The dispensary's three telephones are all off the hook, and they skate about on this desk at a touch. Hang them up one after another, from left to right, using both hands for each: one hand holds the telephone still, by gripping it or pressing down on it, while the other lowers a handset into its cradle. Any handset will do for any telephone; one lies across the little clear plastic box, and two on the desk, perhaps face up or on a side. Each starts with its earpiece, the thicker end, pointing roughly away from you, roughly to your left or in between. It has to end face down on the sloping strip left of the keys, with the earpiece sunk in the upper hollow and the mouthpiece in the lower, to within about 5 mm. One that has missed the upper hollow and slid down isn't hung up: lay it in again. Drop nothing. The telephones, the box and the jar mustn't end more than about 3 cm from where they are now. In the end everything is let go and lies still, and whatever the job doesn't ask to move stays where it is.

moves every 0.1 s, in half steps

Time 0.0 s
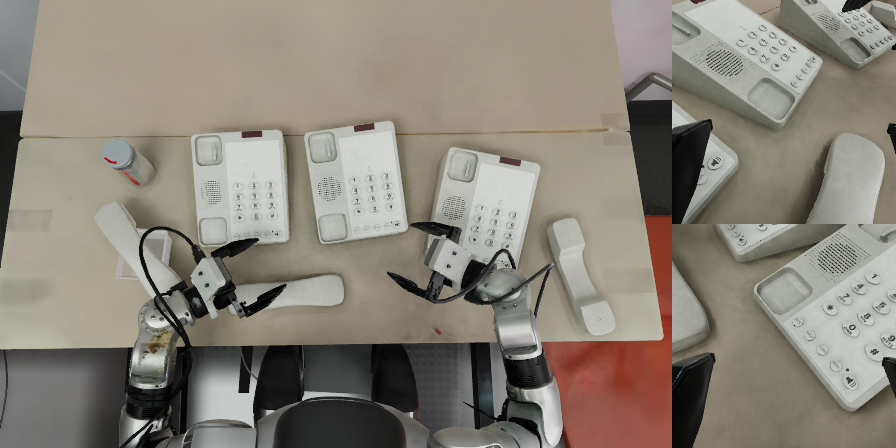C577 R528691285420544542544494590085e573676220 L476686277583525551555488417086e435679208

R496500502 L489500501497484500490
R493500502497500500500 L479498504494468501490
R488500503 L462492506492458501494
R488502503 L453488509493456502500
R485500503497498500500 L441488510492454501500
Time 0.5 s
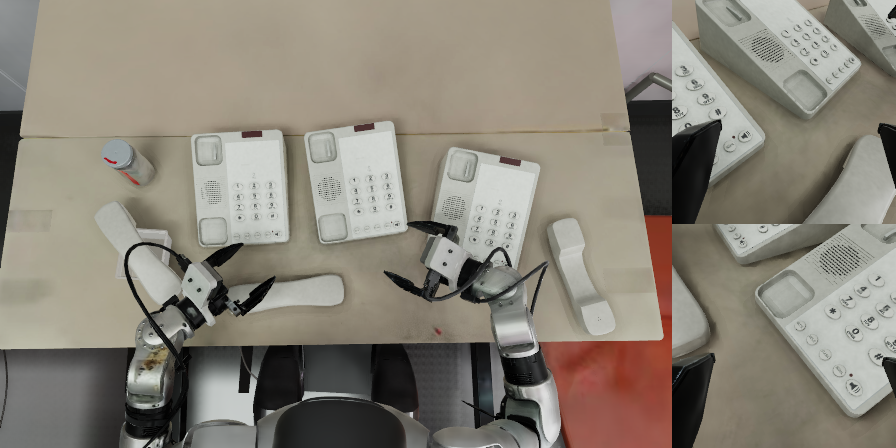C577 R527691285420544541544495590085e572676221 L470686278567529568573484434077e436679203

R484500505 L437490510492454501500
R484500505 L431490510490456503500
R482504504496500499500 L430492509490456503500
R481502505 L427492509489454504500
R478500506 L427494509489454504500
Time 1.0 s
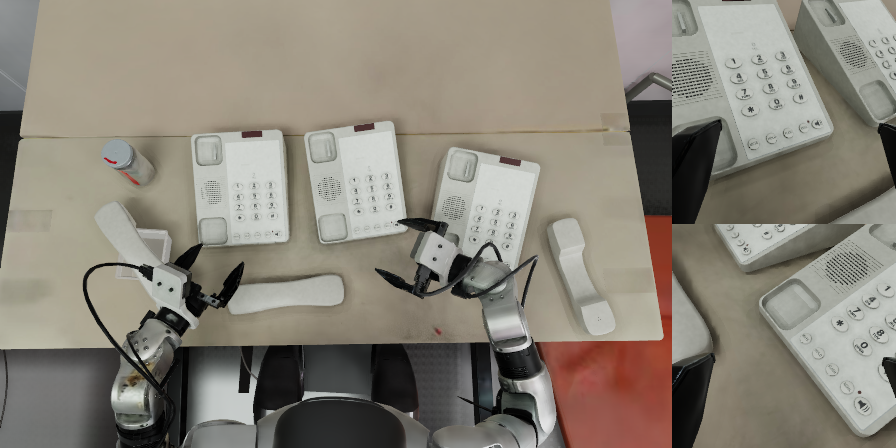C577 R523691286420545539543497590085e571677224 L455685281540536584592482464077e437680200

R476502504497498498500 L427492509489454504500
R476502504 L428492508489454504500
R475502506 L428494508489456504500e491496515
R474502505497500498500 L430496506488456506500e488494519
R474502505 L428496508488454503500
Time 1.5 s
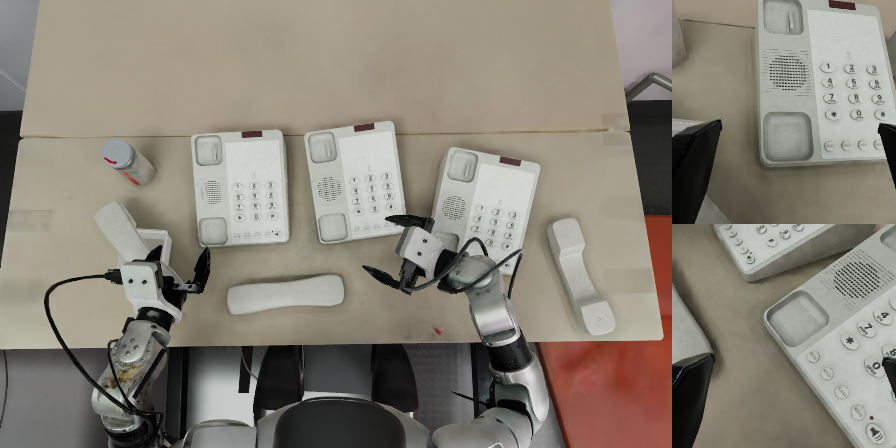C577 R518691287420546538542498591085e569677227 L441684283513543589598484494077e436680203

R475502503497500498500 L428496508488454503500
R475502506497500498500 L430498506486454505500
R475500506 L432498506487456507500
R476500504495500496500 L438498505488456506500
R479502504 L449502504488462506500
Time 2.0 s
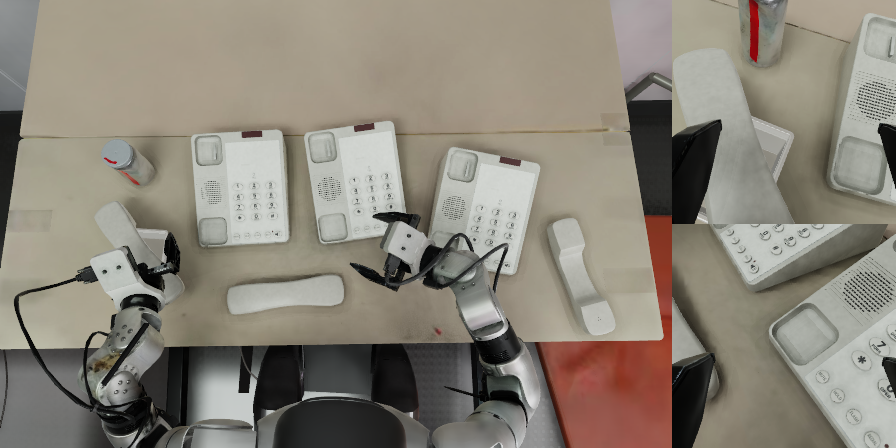C577 R512692289420548537542500591085e566678231 L426682285478550584594489532077e434679212

R483502502 L462502504492470504500
R483502502 L469500504492474504500
R485500503500500497500 L472498504495476504500e491490515
R486498505 L476496504495480504500
R490498503498500496500 L478498503496480502500
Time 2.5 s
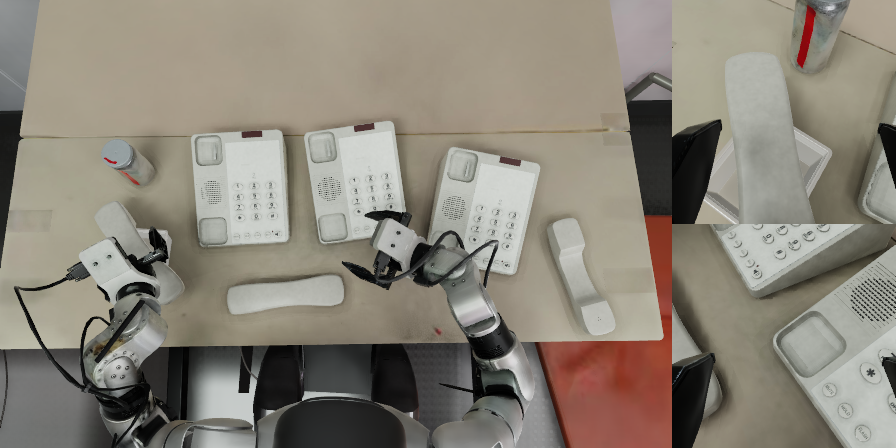C577 R509692289421550536542501591085e565678234 L419682286462553575587494549077e433678216

R492498501 L485498503496486502500
R489500501 L483498502495480504500
R484498501498500496500 L480496503494474505500
R483498502 L482496504494472505500
R490498503 L489498501496482505500
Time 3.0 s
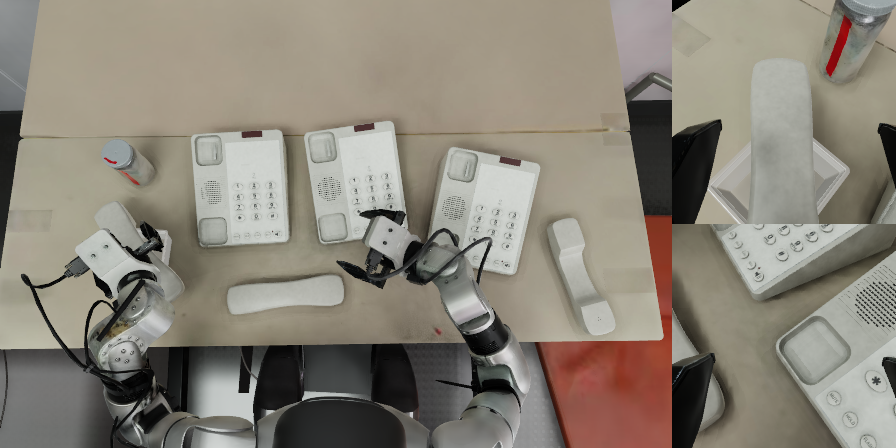C577 R507692289422552535542502591085e563677236 L416682286449555566578497562077e433678220

R494500501 L493500500498492503500
L496498499
L497496500
L497496500
R499498502 L496496502
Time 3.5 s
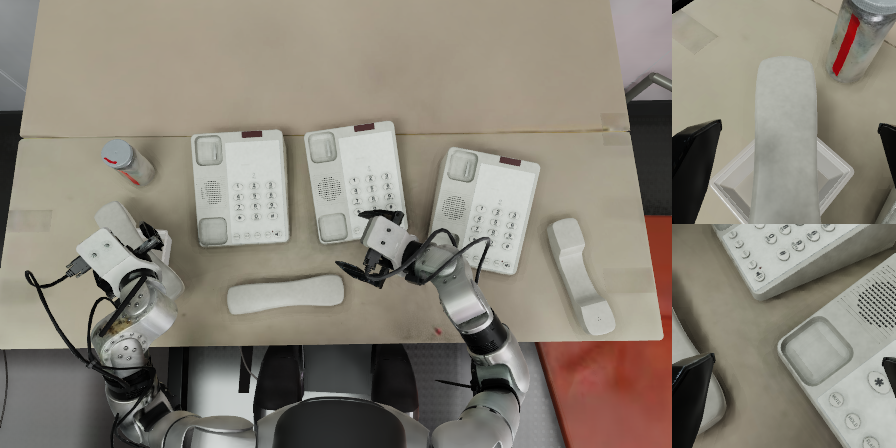C577 R507692289422552535542502591085e563677236 L416682286448556565577498564077e433678221

L496496502
L497496500
hold
hold
L488522509500500503500
L480542513
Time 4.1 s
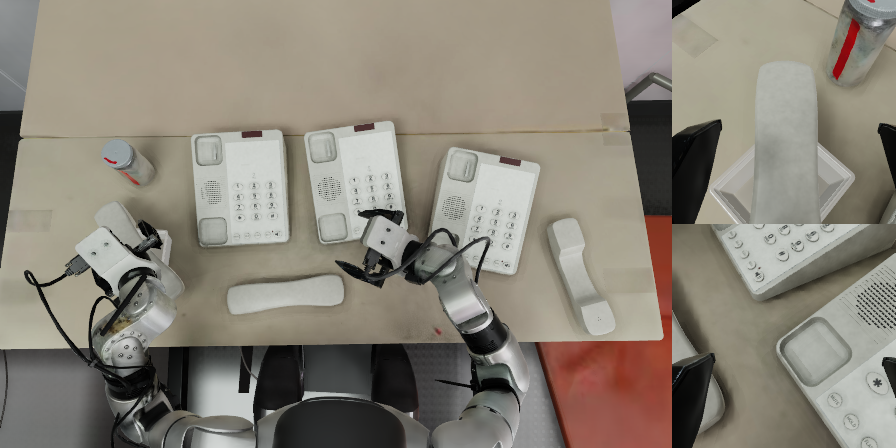C577 R507692289422552535542502591085e563677236 L415683287447555565577499564077e433678221

L473556512496500505500
L478544509
L485536506
L491532505
L494530505
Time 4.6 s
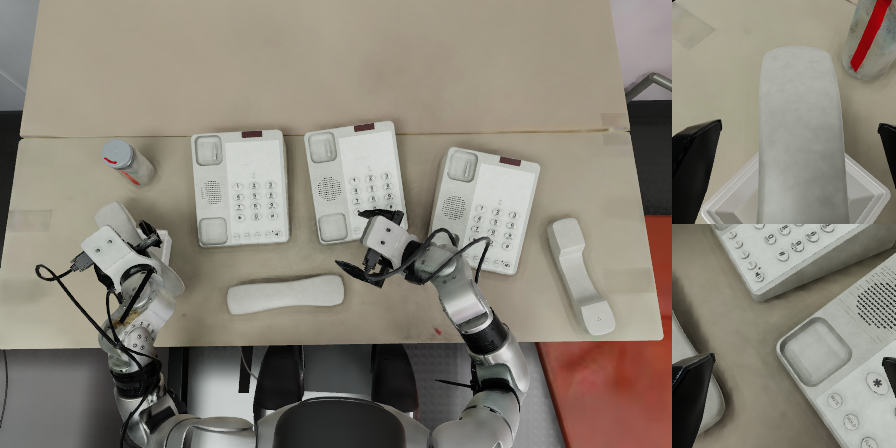C577 R507692289422552535542502591085e563677236 L411692289446555564577501564077e435680219

L494526505
L495524504
L496522502
L496520502
L496520502
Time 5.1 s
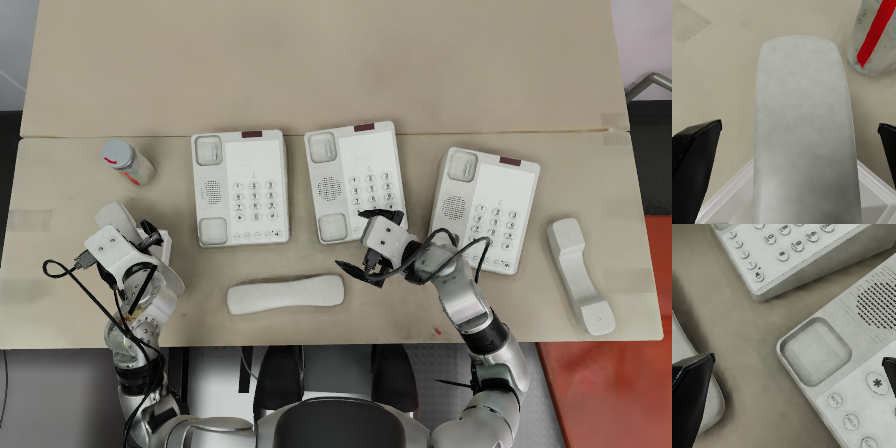C577 R507692289422552535542502591085e563677236 L410696290446555564577501564077e436681218

L497518500
L500512500500500500460
L501506498500500500460
L501504498500500500460
L501504496498500499460
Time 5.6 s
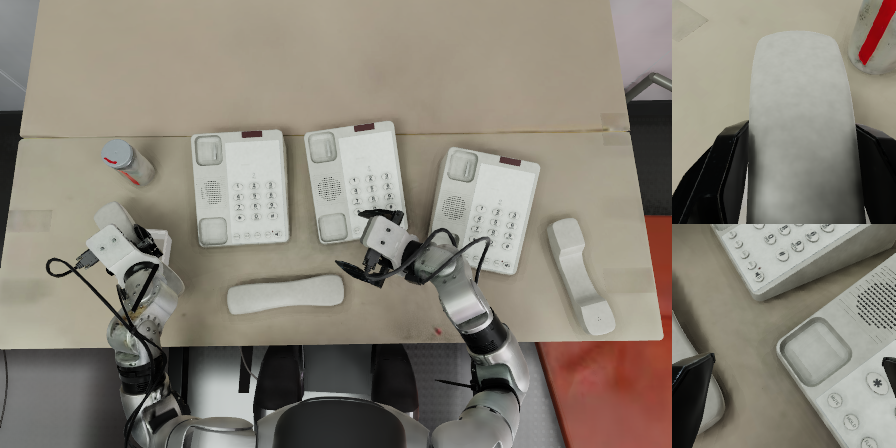C577 R507692289422552535542502591085e563677236 L410697291446554564577501564046e436681218

L501504496498498499460
L500504497498500499460
L501504498
L501504498
L500504497
L500504497
hold
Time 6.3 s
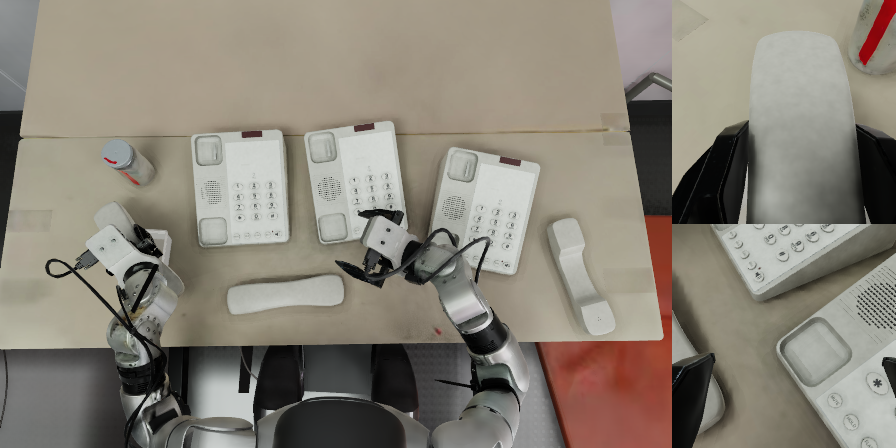C577 R507692289422552535542502591085e562677237 L410697291446554565577500564046e436681218

hold
hold
R475500506494502501460 L501474498
R450500512490502503460 L501446498
R429508516487502500460 L511428506506508502490
R428518518487502497460 L518412516518514503490
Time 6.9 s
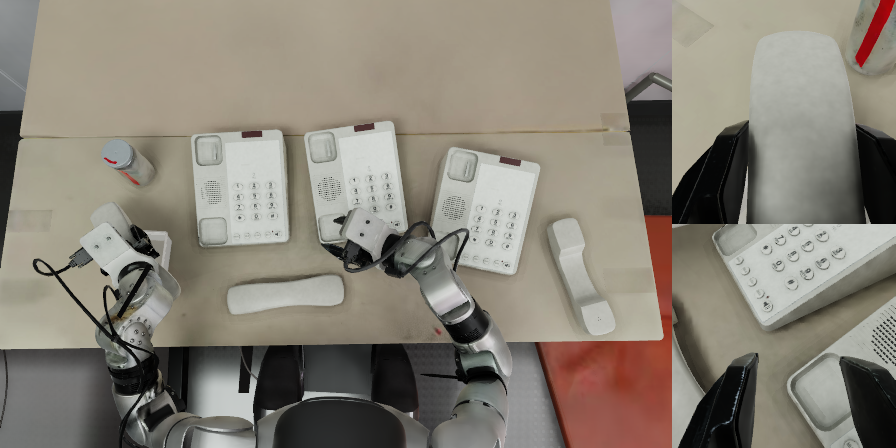C577 R497691292421552533542505591033e556677242 L411692290448556564579502562047e434680220

R435520516488502496460 L519422517520516503490
R438522518488502493475 L534436528522520504490
R434522517489502491494 L545448537525524504490
R434522517490502493500 L549456541524524506490
R435526516492502491500 L553464546525524507490
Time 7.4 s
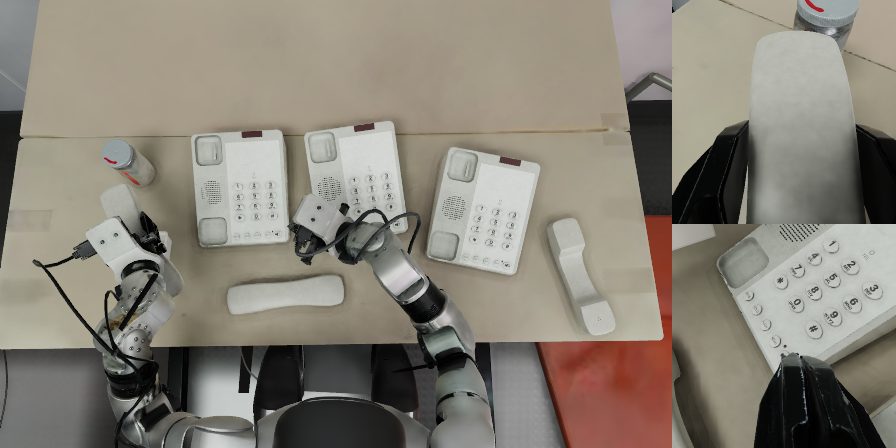C577 R481693295423557530542510590000e542675249 L418684295458548577587498548047e434678220

R433526519490500490500 L558470552525526507490
R434524517492500491500 L557474551522526507490
R447538517493500490500 L557476557521526509490
R457550513493500490500 L561480562520528507490
R463550512493500490500 L561484562520526507490
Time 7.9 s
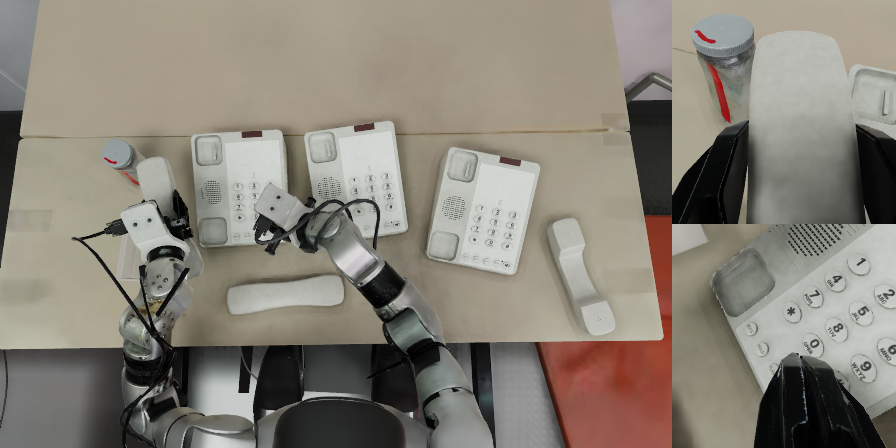C577 R468700298427563526543513589000e530670252 L431683305474538589596497529047e435680224

R477546507496500492500 L556494561518526506490
R492540504 L552498560515526507490
R499532502 L544498557515524507490
R498522499 L534494544514518505490
R500518497 L521498531512512504490
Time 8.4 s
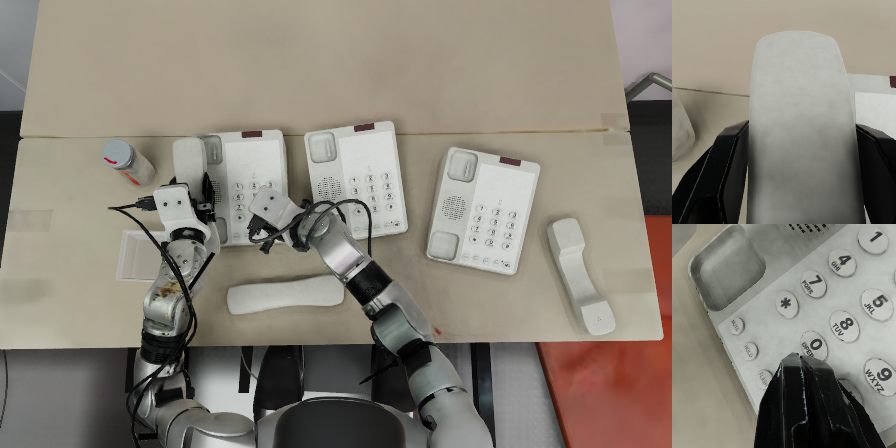C577 R467706299429565526544513589000e526668252 L441688315488534594599499513047e437680228

R501514496 L513500523513510503490
R501514496 L510500520513508503490
R501512496 L508494516513506503490
R502512497 L506494515510504503490
R504512495 L505490514510504503490
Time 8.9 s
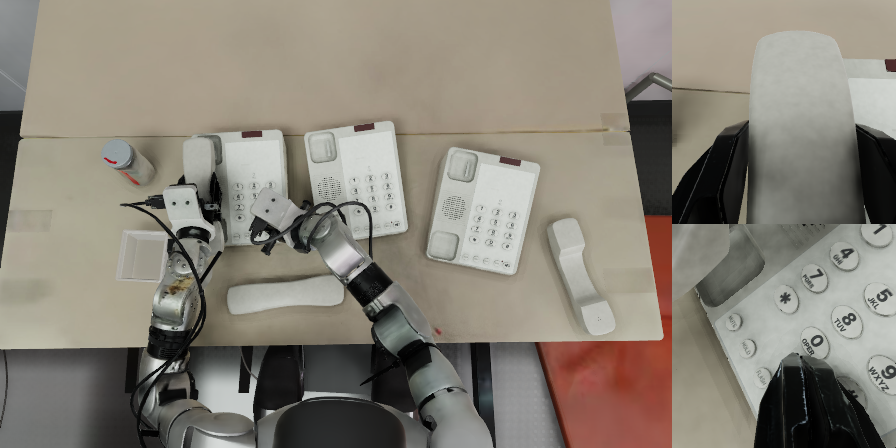C577 R466708299428564526544513589000e526669252 L443693317493532594600500508047e438681228

R505514496 L505490514510504500490
R506516495 L505490514512506501490
R506518495 L506488512512504501490
R506518495 L504482511510502503490
R508518493 L504476511509502502490
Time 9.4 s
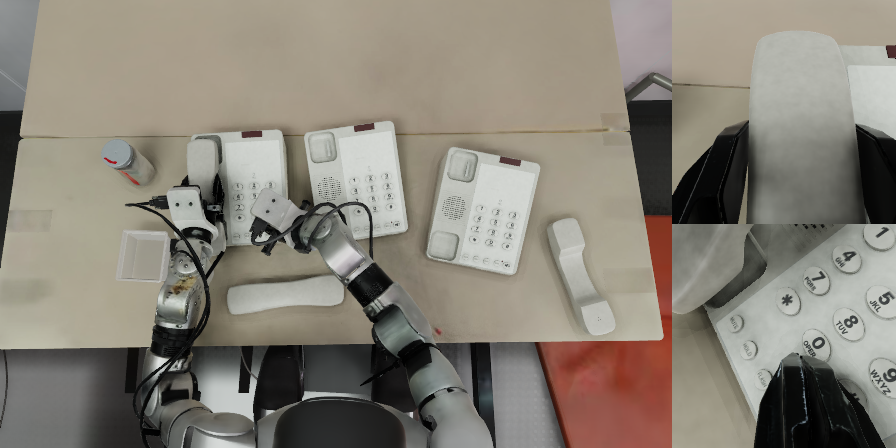C577 R466708299427563526543512590000e526670252 L443695317494532595600500506047e439682228

R508518493 L503474510509502502490
R508518493 L501474511510502500490
R508518493 L501472511510502500490
R506516495 L501476508509500502490
R506516495 L501482506506500502490
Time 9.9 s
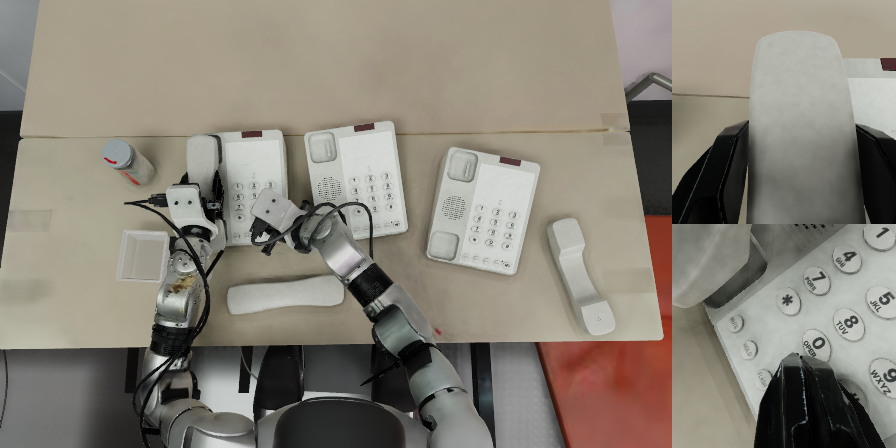C577 R466708299427563526542512590000e526670251 L443694318495529596600500505047e439682228

R508516496 L500490503
R509516495 L503492502
R509516495496502495500 L502496501
R508516493
R506514495
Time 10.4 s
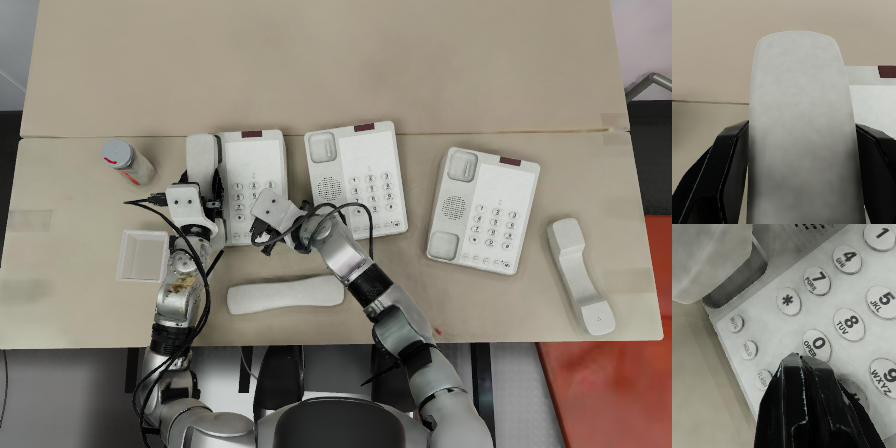C577 R466708299427563526543512590000e526670251 L443692319495528596600500505047e439681228

R506514495
R506514495
R506512495
R505512496
R505512496
R508512496
R508512496
R505512496
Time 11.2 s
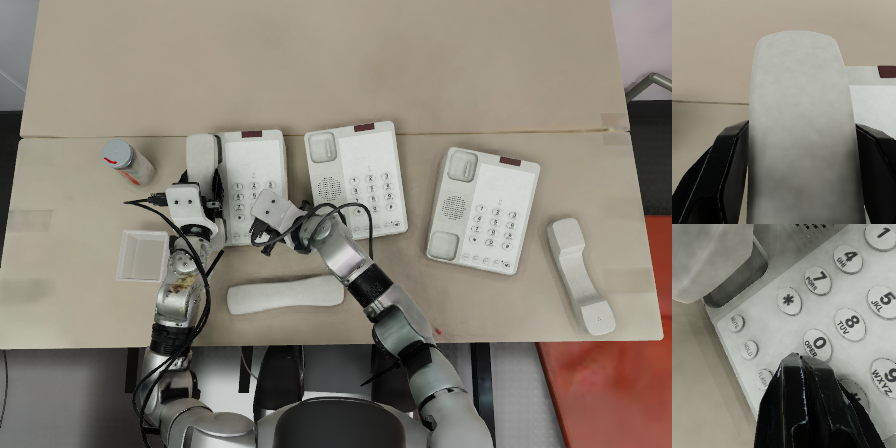C577 R466708299427563526542512590000e526670251 L443692319495528596600500505047e439681228

R505512496
R505512496
R507512498 L504506508
R507512498 L506514515500502500490
R507512498 L505518516
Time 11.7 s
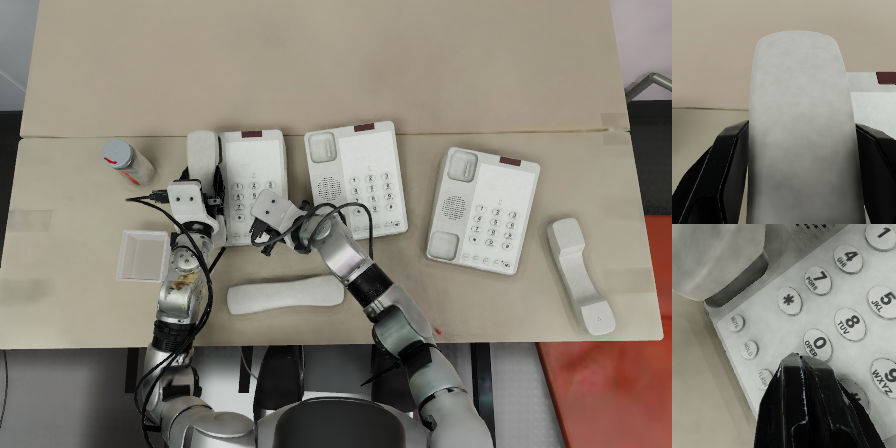C577 R466708299427563526542512590000e526670251 L444693320495527596600501505047e440682229

R507512498 L504526508
R507512498 L502524501
R507512498 L501522498
R507512498 L500518493
R507512498 L503520487
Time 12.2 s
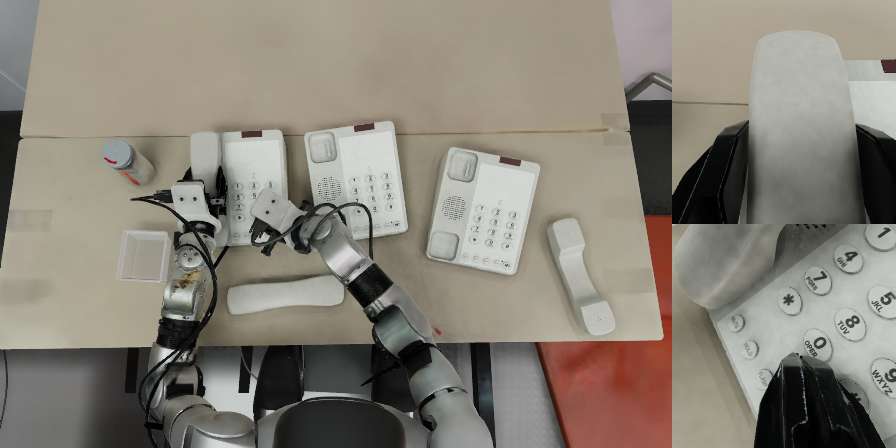C577 R466708299427563526542512590000e526670251 L444696321495527596600501504047e441682230

R507512498 L501516488
R507512498 L503510492498502499525
R507512498 L504508495497502498525
R507512498 L502508497497502498521
R507512498 L501512496496500499505
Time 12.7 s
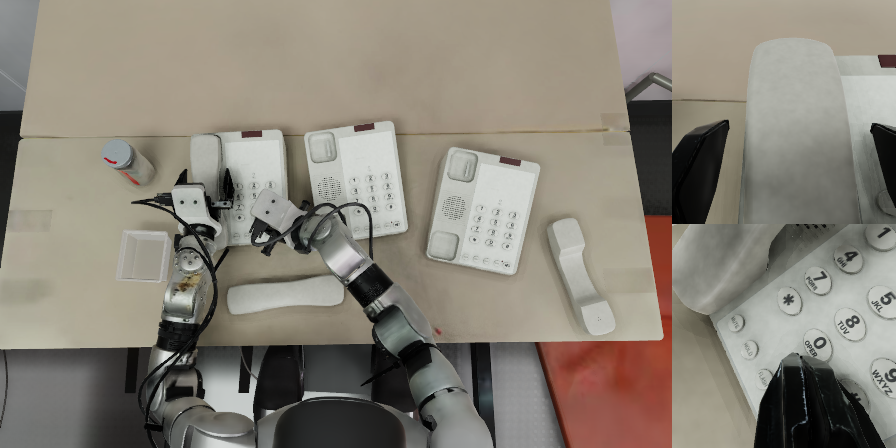C577 R466708299427563526542512590000e526670251 L444696320496526596600501503070e441683229

R507512498 L499512494
R507512498 L498510496
R507512498 L501508498
R507512498
R507512498
R507512498
R507512498
R507512498
R507512498
R507512498
R507512498
R507512498
R507512498
R507512498
R507512498
R507512498
R503500500 L501486496
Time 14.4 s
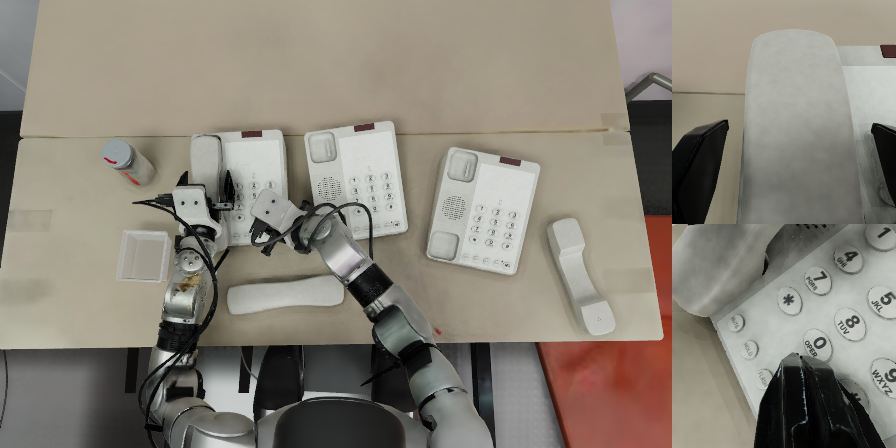C577 R466708299427563526542512590000e527670252 L444697320496528596600501504070e440682229

R499488502 L500474493
R503464500 L501448486501502498500
R507440498 L497434480
R528430499502504507500 L506444479499506489500
R544432499503508512500 L515462481496510482500
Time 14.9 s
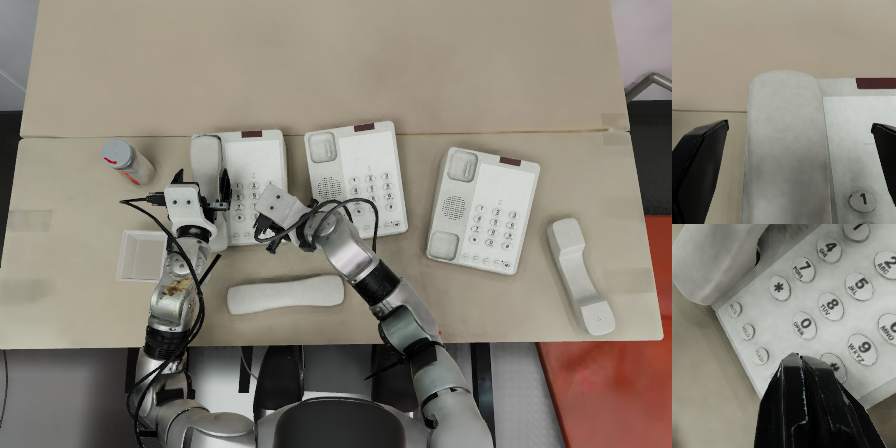C577 R472703299431568527547513587000e530670252 L446688317500528596600497501070e437680228

R548446497503510512500 L512478484495510481500
R549456495504508511500 L515484484496510482500
R558464497504508511500 L521486483496512482500
R565470497504508511500 L526488482496512482500
R565470497504508511500 L530488480496512482500
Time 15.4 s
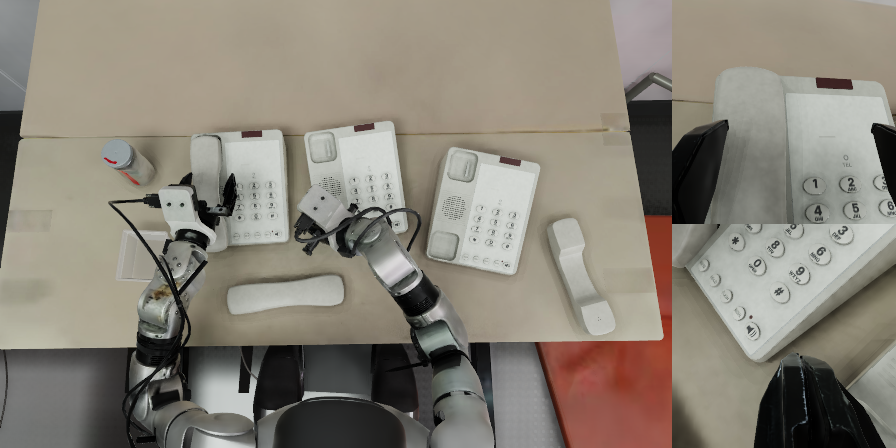C577 R488700298433566533555515582000e542675249 L451685314512531594598483493070e436679227

R566472496504508511500 L531492479496512482500
R567472498505508509500 L531492479497510480500
R567474498504508508540 L535494481496510479500
R568474497504508508540 L537494481496510479500
R570476498504508508540 L536496480495512481500
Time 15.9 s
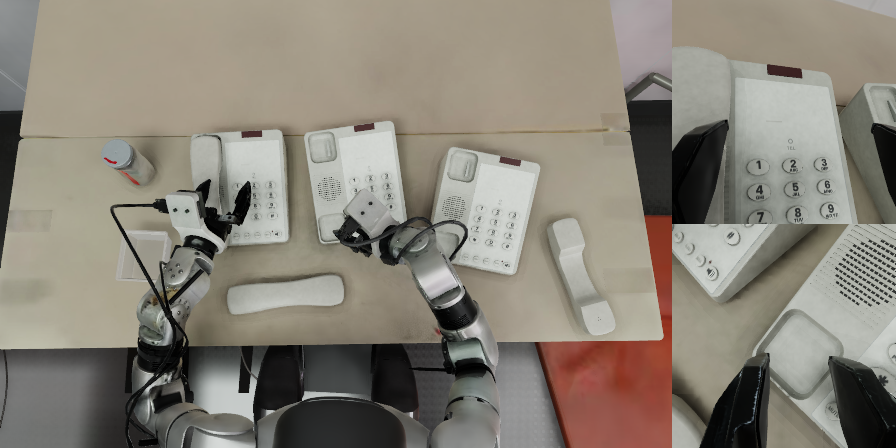C577 R506700296435566538562517577036e553677244 L459683310524531592594469486070e437681226

R571476499504508508540 L540496478497512480500
R571476499504510508534 L540496478497512480500
R571474499505510506519 L541496479497510480500
R571474499505510506505 L541496479497510480500
R574474502505510504500 L544498479496512479500
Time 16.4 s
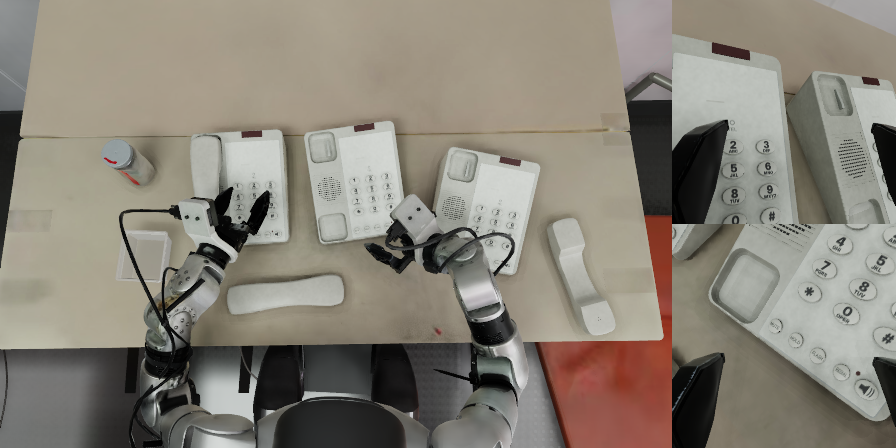C577 R523700294438567542569520570075e564676237 L468682306535528589587456479070e439683224

R574476502505512504500 L543498477496512479500
R576476500505512504500 L546498477495512481500
R577476499503512502500 L548498477496512479500
R576474500504512501500 L548498477497514480500
R577476501504514501500 L551500476497514480500
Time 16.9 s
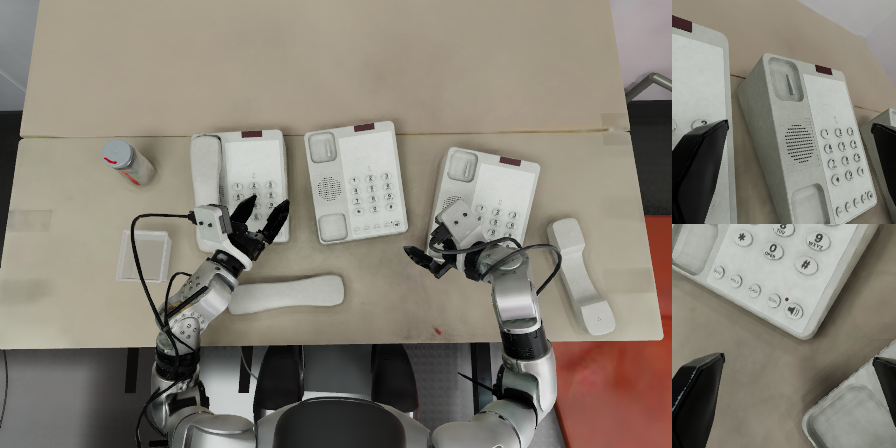C577 R541699292444569545576520562075e571673231 L477681302546524586578443474070e442686223

R580478501503516500500 L552498475497514480500
R580478501503516500500 L554498476497514480500
R581478499503516500500 L552498475497514480500
R582478498504516498500 L554498476499514479500
R582476498502518497500 L554496476499514479500
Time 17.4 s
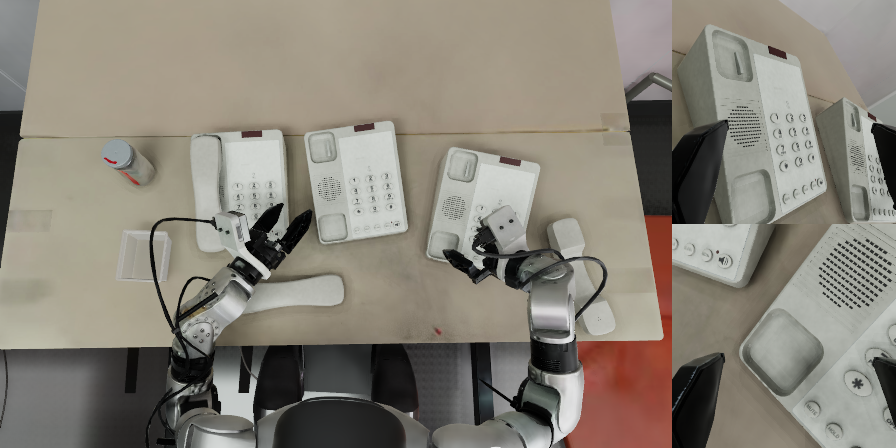C577 R558699289452573549584521551075e577669226 L487680298556517581567433468070e447688222

R584476499502518494500 L554496476499514479500
R587476499502520494500 L554496476497514480500
R587478499502520494500 L554496476497514480500
R588478497502522491500 L553496477497516480500
R589478496500522490500 L551494476500516480500
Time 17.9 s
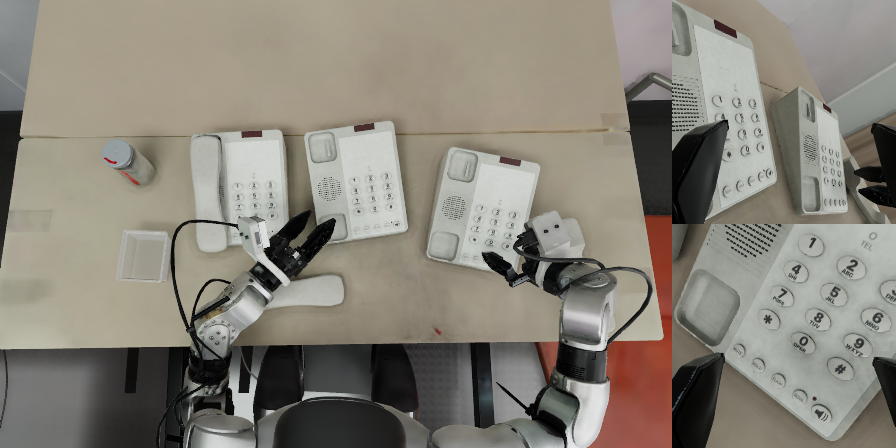C577 R575698287463577552591519537075e580664223 L498678295565508575553424463070e452691221

R588478494500522490500 L551496476500514480500
R589478493500524490500 L550498478499514479500
R589476493500526487500 L551500479497514480500
R586474493500524487500 L547500481499514482500
R578476494500524487500 L543500480498514483500
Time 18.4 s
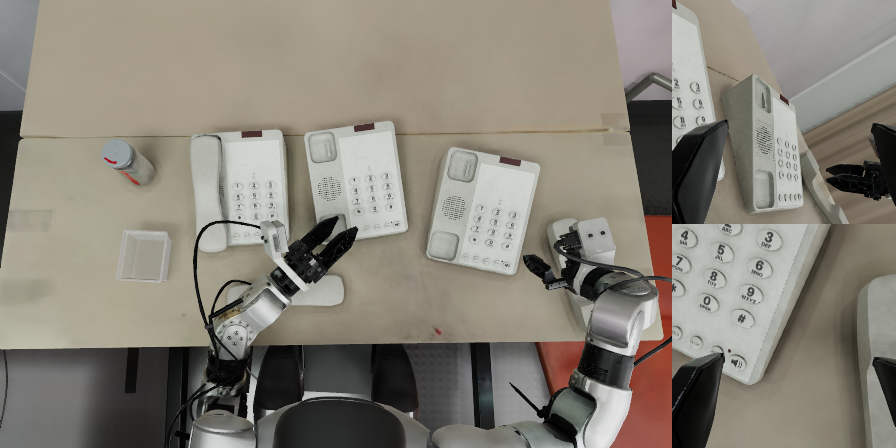C577 R593697284479583552597513518075e582659223 L507676291572497569538418458070e457693220

R566478496500520487500 L539500482499512484500
R554480496500518487500 L533500483498512486500
R548482497500516490500 L528500486499510489500
R540482498502512491500 L525502487497510490500
R533482500502512491500 L523500487499510489500
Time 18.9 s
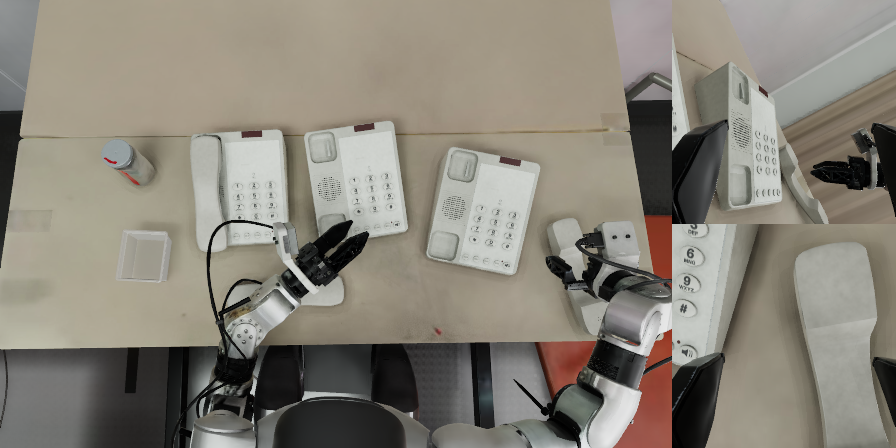C577 R602696282490585551599508506075e582657224 L512676290575492565529415456070e459693220

R529480502501512488500 L521498489500510487500
R527480501500514490500 L519498489501510488500
R527482501500514490500 L519498489501510488500
R527482501501514488500 L519498489500510490500
R524482501502512491500 L517498491500508490500
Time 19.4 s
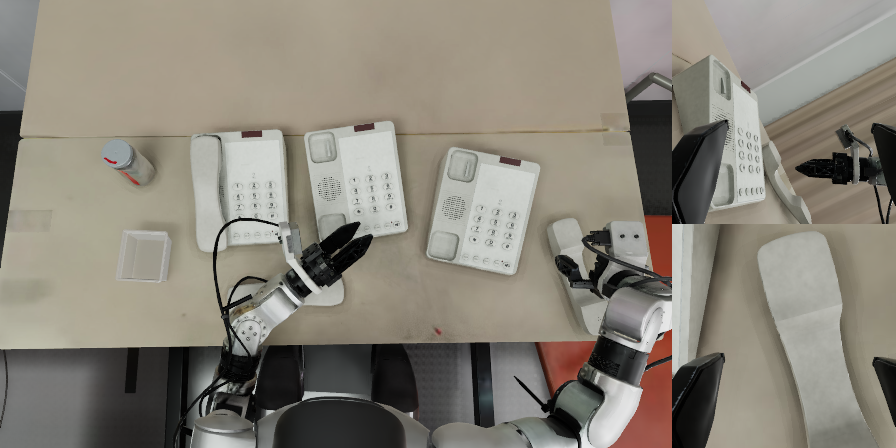C577 R606696281499588548600503496075e582656225 L514676289578486561520413454070e460693220

R516482502505506494500 L515498491498506493500
R511482506505502496500 L512498491498504496500
R511484506505500496500 L510498493
R507482508505500496500 L510498493
R508484506505500496500 L510498490
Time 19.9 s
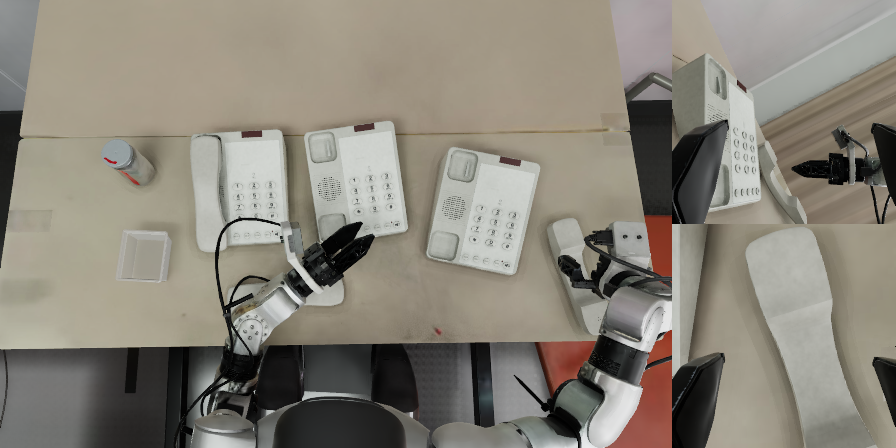C577 R607695280501588548600502494075e582656225 L515676289578485561519413454070e460694220

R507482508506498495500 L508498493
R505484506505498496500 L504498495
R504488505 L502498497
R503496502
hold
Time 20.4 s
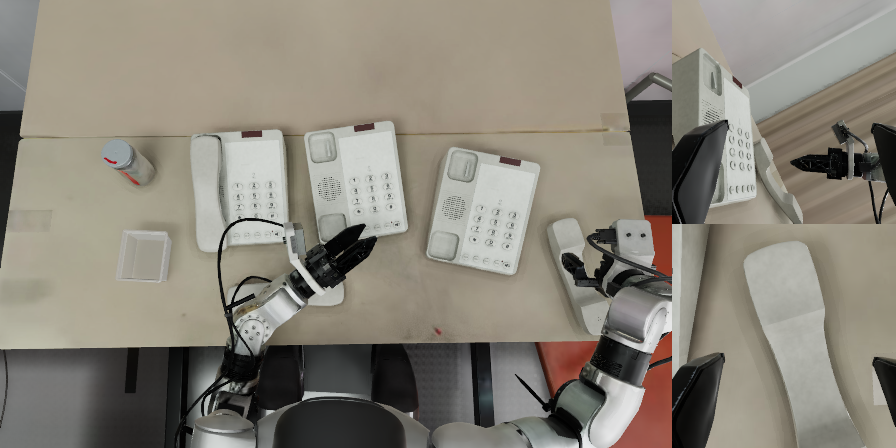C577 R608693281502587550600500495075e582655225 L515676288579485560518413454070e461694220

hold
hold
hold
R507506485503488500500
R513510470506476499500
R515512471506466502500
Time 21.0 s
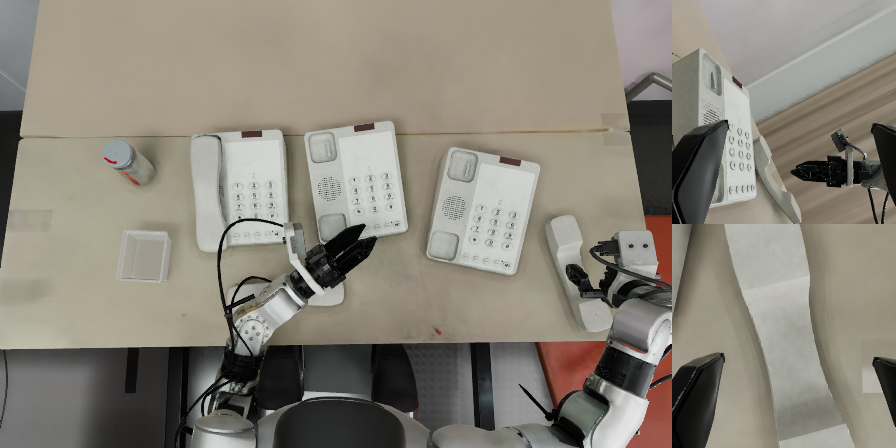C577 R610696277500587549600499502075e583656222 L515675288579485560518413454070e461694220

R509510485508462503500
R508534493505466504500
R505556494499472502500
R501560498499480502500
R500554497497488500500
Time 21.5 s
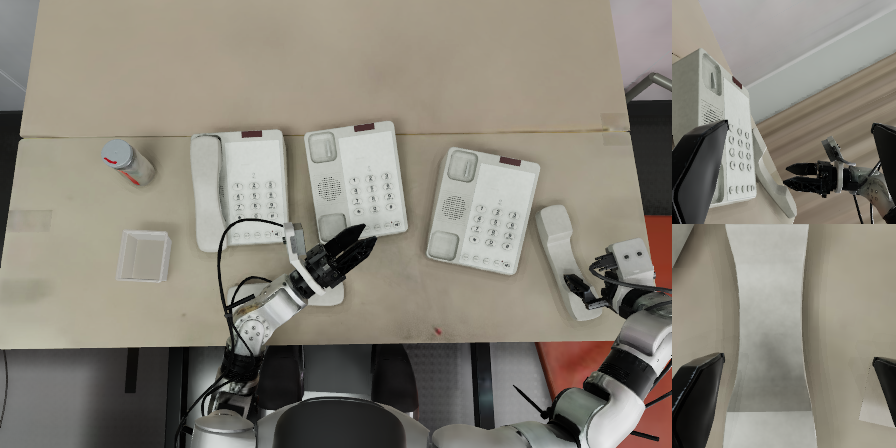C577 R611703277488585551597501523075e582658223 L515675288578485560518413454070e461694220

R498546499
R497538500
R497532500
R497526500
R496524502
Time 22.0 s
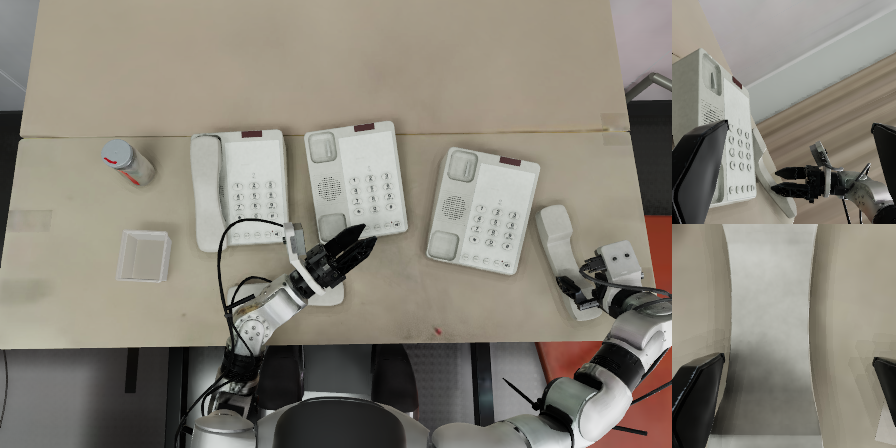C577 R611709277487585551597501524075e580660226 L515675288578484560518413454070e461694220

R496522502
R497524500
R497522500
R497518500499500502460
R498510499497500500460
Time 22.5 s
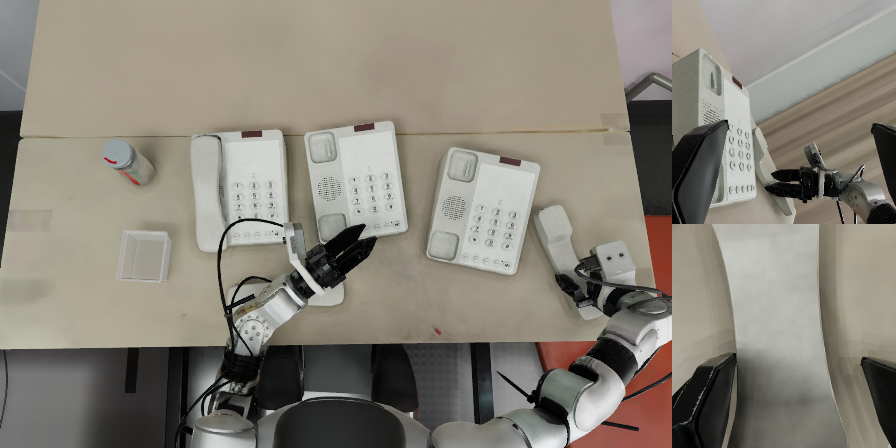C577 R611712278487585551597501524055e579661229 L515675288578484560518413454070e461694220

R497508498497500500460
R497506498497500500460
R497506498499500502460
R497506498499500502460
R497506498
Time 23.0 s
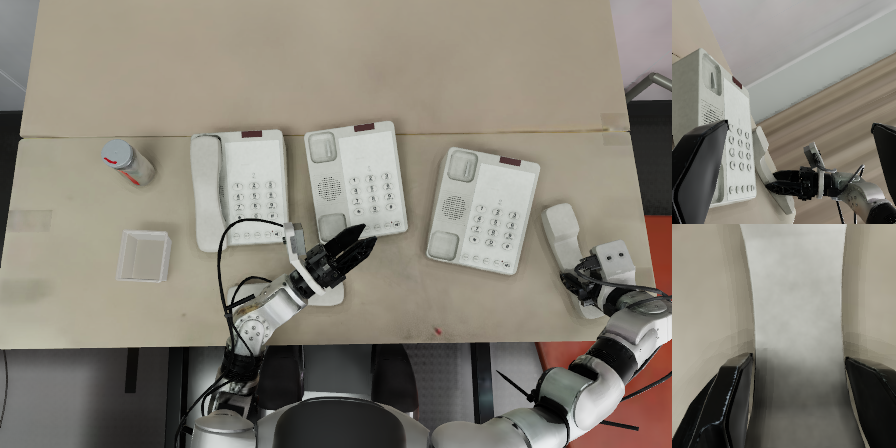C577 R611712278487585551597501524046e579661229 L515675288578484560518413454070e461694220

R497506498
R497506498
R497506498
R497504498
R497504498
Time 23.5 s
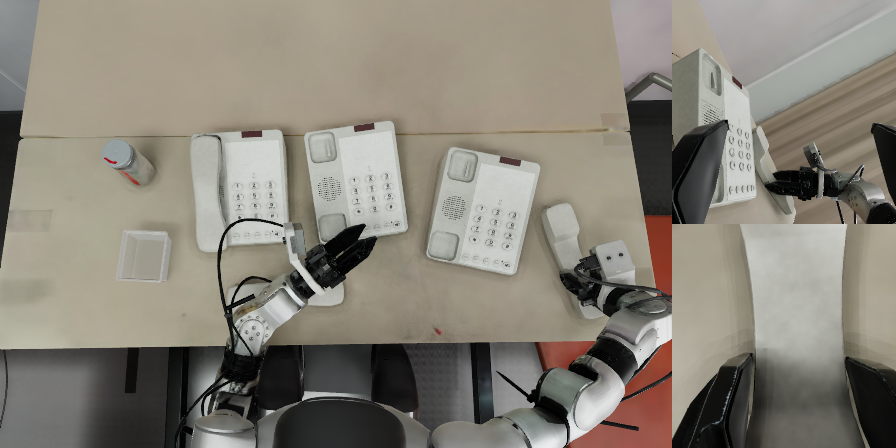C577 R611712278487585551597500524046e579661229 L515675288578484560518413454070e461694220

R497504498
R498504499
hold
hold
hold
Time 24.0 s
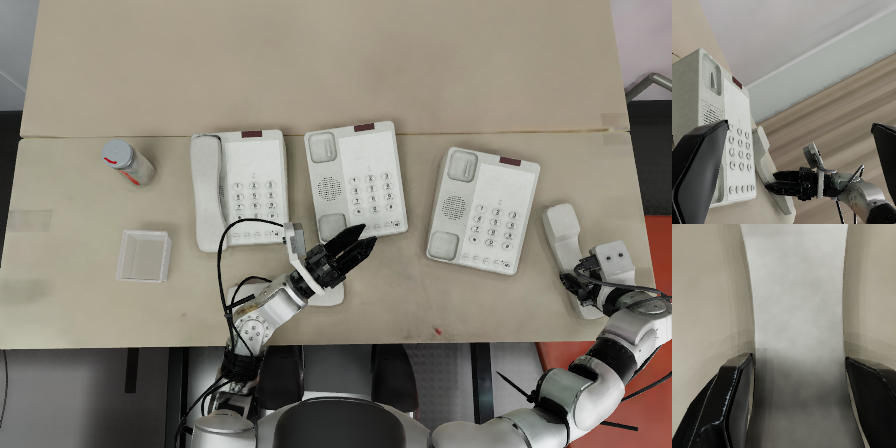C577 R611713278487585551597500524046e580660228 L515675288578484560518413454070e461694220

hold
R498472499 L499500502502500501506
R498442499 L496502502500500503506
R482420504506498512490 L495502504502498504500
R471402518516496522490 L495502504
R447416520520494530490 L492502504502500504500
